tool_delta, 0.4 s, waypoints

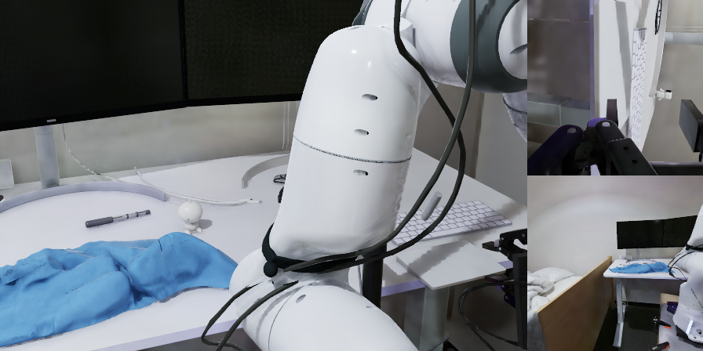R 379 508 917, -38 28 88, -11 -96 25, 50. Camera 567, 0 36 93, 100 0 0

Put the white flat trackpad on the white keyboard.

R502452522469497500501
